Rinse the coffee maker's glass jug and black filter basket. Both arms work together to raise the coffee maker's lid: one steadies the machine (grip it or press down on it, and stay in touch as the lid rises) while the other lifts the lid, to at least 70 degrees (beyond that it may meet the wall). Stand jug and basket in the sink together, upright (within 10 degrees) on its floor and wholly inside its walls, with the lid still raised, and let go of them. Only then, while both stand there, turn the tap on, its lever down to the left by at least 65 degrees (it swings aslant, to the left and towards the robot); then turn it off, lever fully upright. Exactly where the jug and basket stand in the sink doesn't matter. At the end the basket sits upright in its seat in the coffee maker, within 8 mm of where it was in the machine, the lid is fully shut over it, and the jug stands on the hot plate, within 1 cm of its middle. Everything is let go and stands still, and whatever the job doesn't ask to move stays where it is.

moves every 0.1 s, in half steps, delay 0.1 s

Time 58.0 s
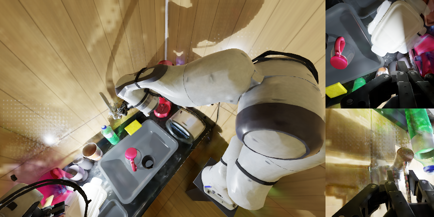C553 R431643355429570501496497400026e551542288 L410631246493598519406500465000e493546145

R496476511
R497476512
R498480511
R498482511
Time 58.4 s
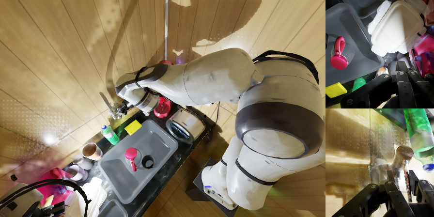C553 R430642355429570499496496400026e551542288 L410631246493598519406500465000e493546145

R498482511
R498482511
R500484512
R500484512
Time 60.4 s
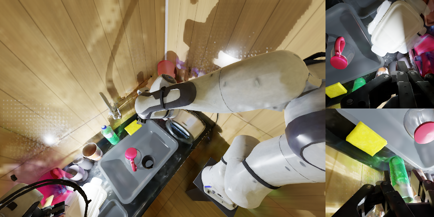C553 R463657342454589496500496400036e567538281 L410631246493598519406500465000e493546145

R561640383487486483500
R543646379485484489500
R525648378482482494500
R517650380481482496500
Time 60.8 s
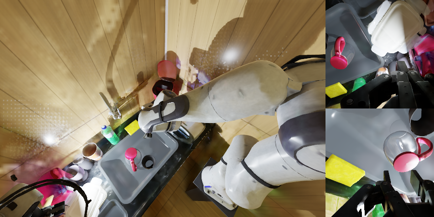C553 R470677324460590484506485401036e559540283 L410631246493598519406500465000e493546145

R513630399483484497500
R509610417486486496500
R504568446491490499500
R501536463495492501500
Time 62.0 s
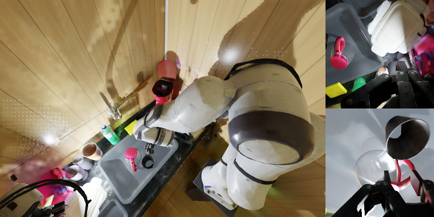C553 R470694312462589474513477404036e545544287 L410631246493598519406500465000e493546145

R505496499
R502494501
R499494502
R499494502
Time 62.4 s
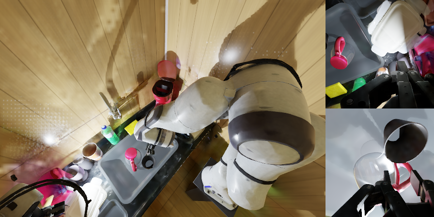C553 R471694311462589474514477404036e546544287 L410631246493598519406500465000e493546145

R499494502
R499494502
R499494502
R502496501
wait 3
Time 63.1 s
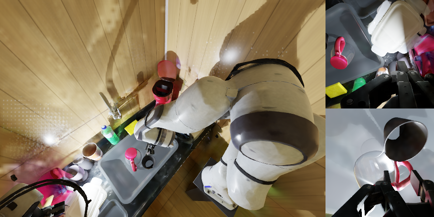C553 R471694311462589474513477404036e546543287 L410631246493598519406500465000e493546145

hold
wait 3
R501522503
R503546506499502497500
R505566507
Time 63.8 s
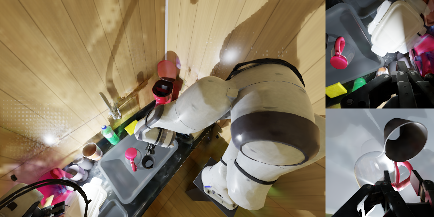C553 R471695311461588475513478403036e545544288 L410631246493598519406500465000e493546145

R507586509
R501594510
R493594512
R486586513
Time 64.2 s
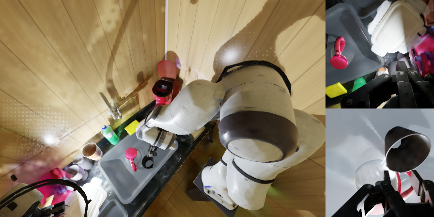C553 R474703311462589475512478403036e539547290 L410631246493598519406500465000e493546145

R484578511
R483572509
R484568507
R486554508
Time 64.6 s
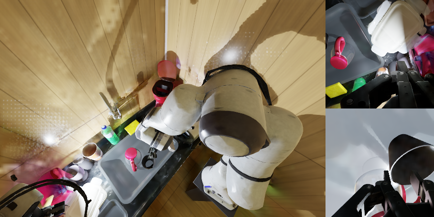C553 R474710310462589474512477403036e533551293 L410631246493598519406500465000e493546145

R487544511
R488534512
R488528512
R488526512
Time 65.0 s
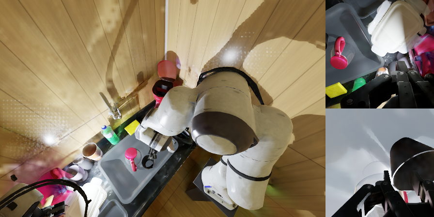C553 R473712310462589474512477403036e530552294 L410631246493598519406500465000e493546145

R489526510
R490524508
R494522506
R498516503
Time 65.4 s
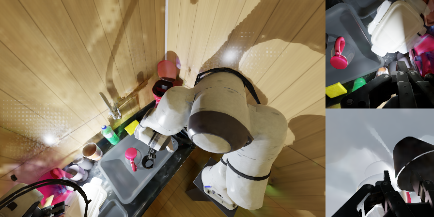C553 R472714311463589474512477403036e529554295 L410631246493598519406500465000e493546145

R499506502
hold
R501492498
R501490498
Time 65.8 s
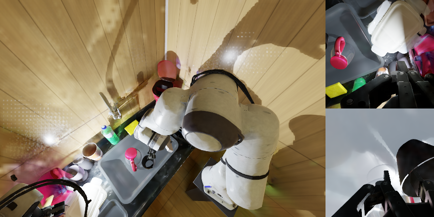C553 R472716312463589474512477403036e527555296 L410631246493598519406500465000e493546145

R501490498
R501490498
R501490498
R501490498
R501490498
R501492498
R504492498
R505496496
R507498495
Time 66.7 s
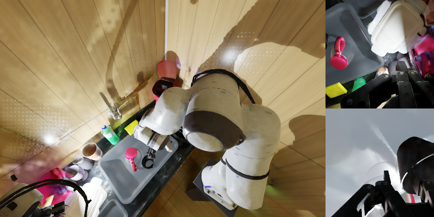C553 R471715312463589474512477403036e527555296 L410631246493598519406500465000e493546145

R507500495
R505500496
hold
hold
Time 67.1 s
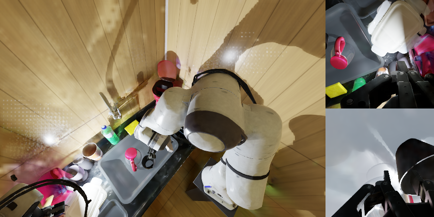C553 R472715311463589474512477403036e528555296 L410631246493598519406500465000e493546145

hold
hold
R498500499500500500465
R498500499500500500465
R498500499500500500466
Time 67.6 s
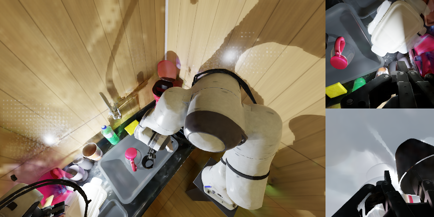C553 R472715311463589474512477403017e528555296 L410631246493598519406500465000e493546145

R500500500500500500483
hold
hold
hold
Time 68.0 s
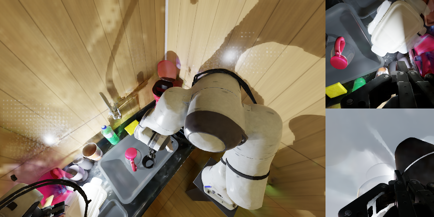C553 R472714311463589474512477403004e530553294 L410631246493598519406500465000e493546145

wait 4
R500470500
R500438500
R500406500
R501382498
R504374498
R509376496
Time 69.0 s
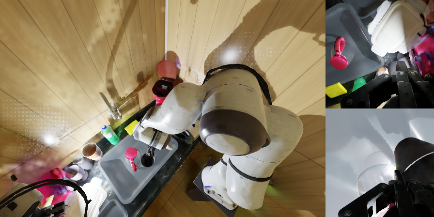C553 R471702312463589475512477403004e538548291 L410631246493598519406500465000e493546145

R512390495
R511402493
R511434493
R510462494
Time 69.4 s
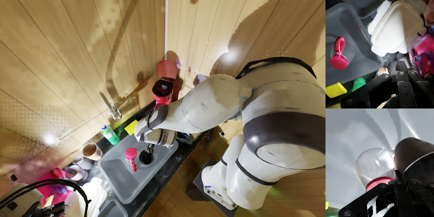C553 R471686312462589476512478403004e552541285 L410631246493598519406500465000e493546145

R508486498
R507498500
hold
hold
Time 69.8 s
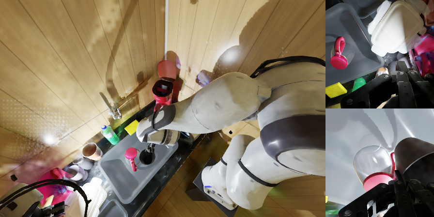C553 R472685311463589475512478403004e556540283 L410631246493598519406500465000e493546145

R498500503
R496498502
R494498503
R494498503
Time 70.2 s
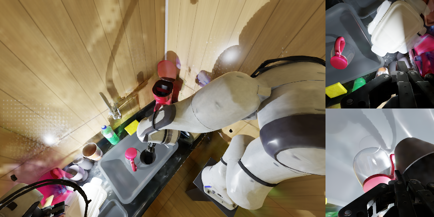C553 R473685311463589474512477403004e556540283 L410631246493598519406500465000e493546145

R494498503
R494498503
R496500502
hold
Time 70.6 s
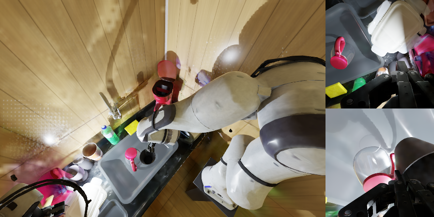C553 R472685311463589474512477403004e556540283 L410631246493598519406500465000e493546145

hold
hold
R506476525499508502496
R516450549500516500496
R527410581501526503496
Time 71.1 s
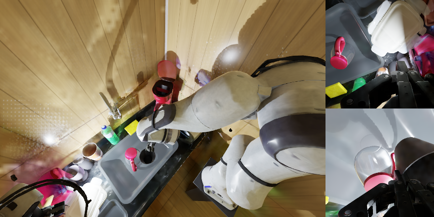C553 R473684314463590475510477403004e559540283 L410631246493598519406500465000e493546145

R535376599500534504496
R540354607501538505496
R544346607501540505496
R545346605501540505496
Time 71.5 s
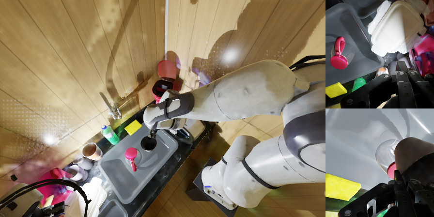C553 R478663334459590484489478403004e572538277 L410631246493598519406500465000e493546145

R543352604501538505496
R541356605502538504496
R537360607501538503496
R534362608501538503496
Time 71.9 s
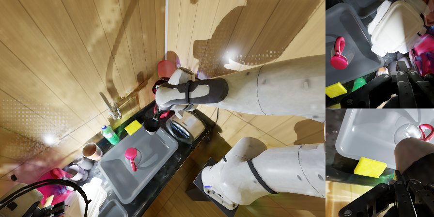C553 R486642352456590494469479407004e581539270 L410631246493598519406500465000e493546145

R532364611501538503496
R534372620501544503496
R537380626499550502496
R542408634500562500496
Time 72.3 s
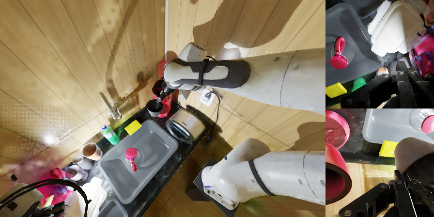C553 R492625368455589504450479416004e583539267 L410631246493598519406500465000e493546145

R543434641500570500496
R540468642498576499496
R534492647500580500496
R525518644500578500496
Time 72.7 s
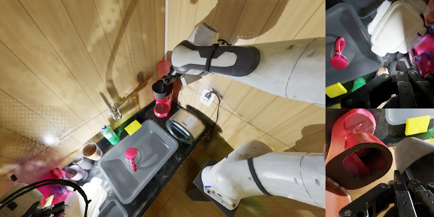C553 R504615390461589523418478446004e579538269 L410631246493598519406500465000e493546145

R519532638500574500496
R505556603500552500496
R492574569502530501496
R482588538502512501496
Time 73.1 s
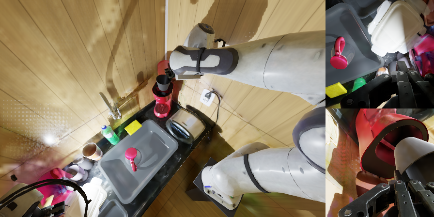C553 R508622403469590532407478471004e574538276 L410631246493598519406500465000e493546145

R480594518
R482592508
R480588502
R478582499
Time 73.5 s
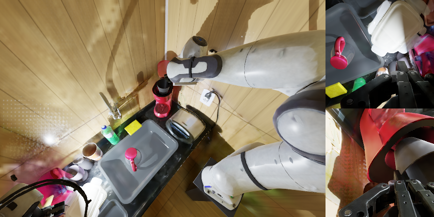C553 R508633405471590532406480473004e571538281 L410631246493598519406500465000e493546145

R478580499
R477574500504496505496
R478568501505496503496
R480548502
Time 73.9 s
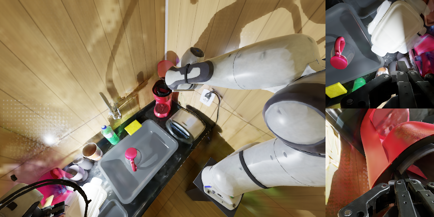C553 R508644404471590533406479473004e568539286 L410631246493598519406500465000e493546145

R482530503
R483516502
R484510500
R484510500
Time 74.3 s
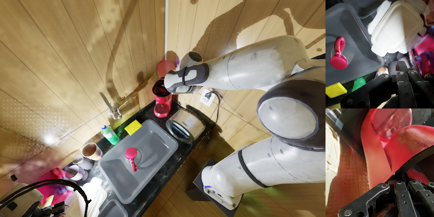C553 R507646405471590533406479473004e567539287 L410631246493598519406500465000e493546145

R484510500
R486510501
R490510501
R495506501
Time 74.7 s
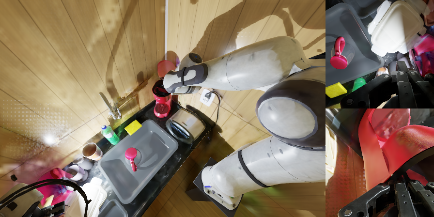C553 R506647404469589534406479472004e567539288 L410631246493598519406500465000e493546145

R497504501
hold
hold
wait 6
R500504500498500499515
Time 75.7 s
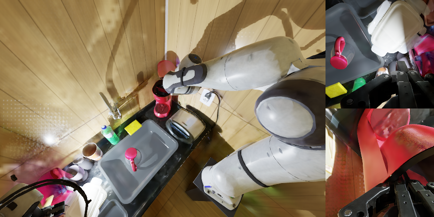C553 R505647405469589534407479471004e567539288 L410631246493598519406500465000e493546145

R500504500498500499515
R500502500498500499515
hold
R506498501
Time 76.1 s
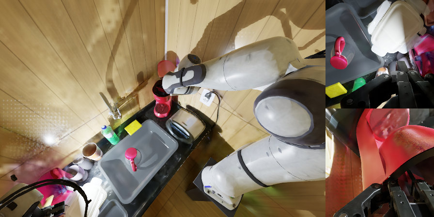C553 R504647404469589534407479471019e566539289 L410631246493598519406500465000e493546145

R506498501
R506498501
R506498501
R506498501
R506498501
R506498501
R509482501
R509468501
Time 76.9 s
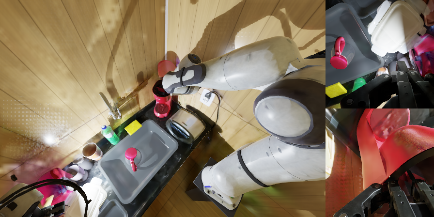C553 R505647405469589533407478472019e567539288 L410631246493598519406500465000e493546145

R509448501
R506430501
R505408499
R503392495502500504500
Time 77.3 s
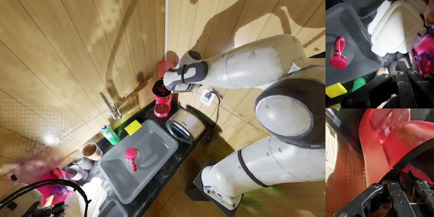C553 R507642406470590532406479473019e568539287 L410631246493598519406500465000e493546145

R500388493
R498392492
R496420491
R496446491
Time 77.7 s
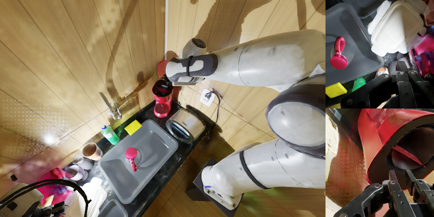C553 R507630407469590532407477473019e570538283 L410631246493598519406500465000e493546145

R496468491
R496478491
R496478491
R496478491
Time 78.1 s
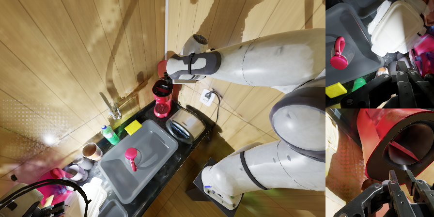C553 R507629407469590532406477473019e571538281 L410631246493598519406500465000e493546145

R496478491
R494482490
R494488490
R495498493
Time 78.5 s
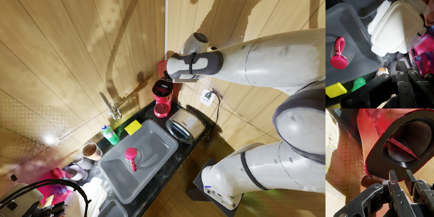C553 R507626406469589533407478472019e571538280 L410631246493598519406500465000e493546145

R499504495
R500508496
R501506498
hold
